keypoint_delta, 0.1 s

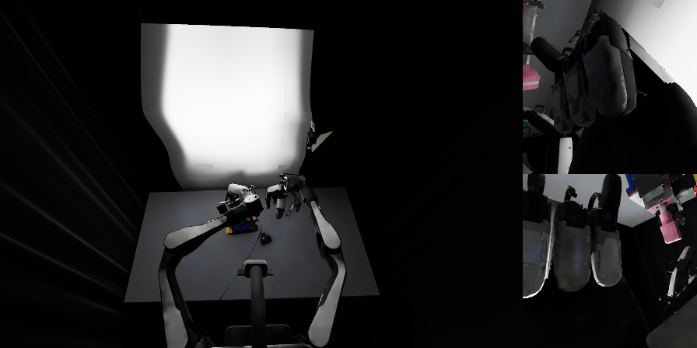R 87 1018 572, -46 62 -63, 41 -48 -77, 90, tips 24 135 75, 29 18 84, 25 75 10, 40 75 -2, 55 74 -17. L -82 953 536, 27 96 -5, -36 15 92, 40, tips 34 -107 71, 35 -41 73, 16 -73 11, 30 -72 -4, 44 -72 -18. Camera 1192, 2 79 62, 100 -3 0

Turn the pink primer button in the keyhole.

R500500500498503504503497496t500500500i500501500m500500500 L505510511524491509523492518t500500500i500500500r500500500
